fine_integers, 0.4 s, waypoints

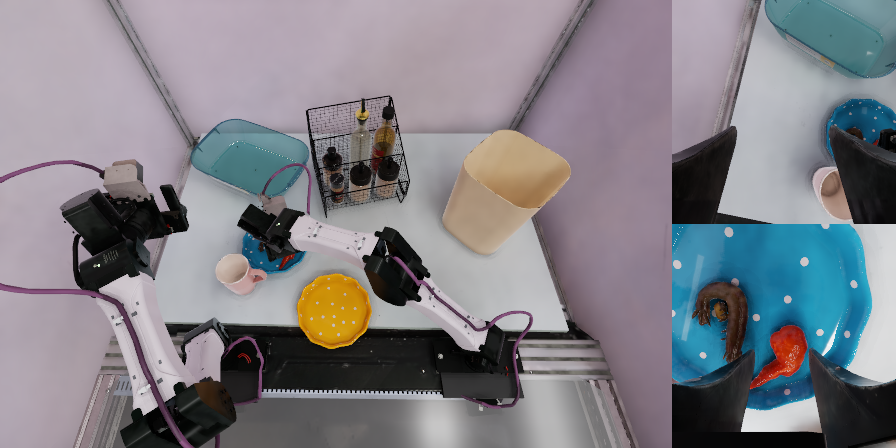R 283 178 32, 49 16 -86, 32 -95 0, 50. L 255 408 274, 89 14 -43, 16 -99 0, 85. Camera -124 8 849, 51 3 -86, 1 -100 -3
28264,17782,3226,-29072,-4810,-8091,4984,25454,40833,27380,-25819,-2014,-16271,8526

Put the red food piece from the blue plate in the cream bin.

28605,17316,2274,-29188,-4851,-8064,5028,25456,40829,27378,-25815,-2019,-16273,8560
